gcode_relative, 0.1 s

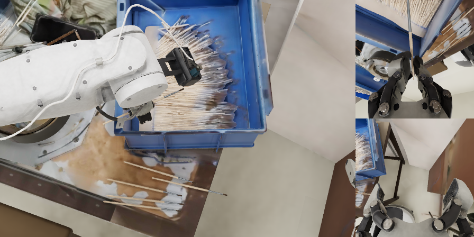R 455 -249 290, 79 11 -60, 14 -99 1, 120. L 454 198 195, 12 8 -99, -71 -69 -14, 3. Camera 179 22 1008, 32 11 -94, 33 -95 0

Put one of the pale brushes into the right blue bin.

T2 G91 G1 X10.2 Y-8.5 Z-3.0 A0.0 B0.0 C-1.3 S0.0
